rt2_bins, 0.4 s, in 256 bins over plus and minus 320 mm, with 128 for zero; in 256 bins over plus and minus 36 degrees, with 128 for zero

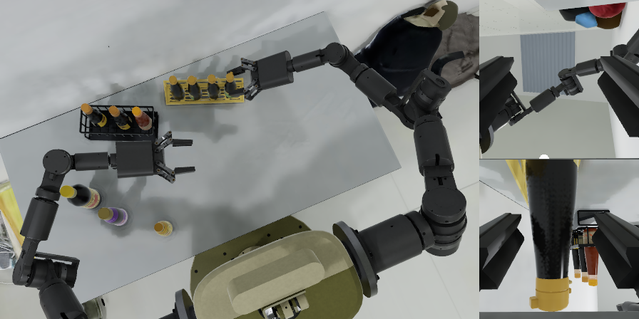R 589 -142 105, 26 82 -52, -95 31 1, 54. L 393 58 243, -28 -93 -24, 96 -29 0, 63. Camera 121 34 1503, 17 -7 -98, -39 -92 0

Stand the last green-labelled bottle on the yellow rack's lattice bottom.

0 126 124 136 128 128 128 74 128 128 128 128 128 128 47
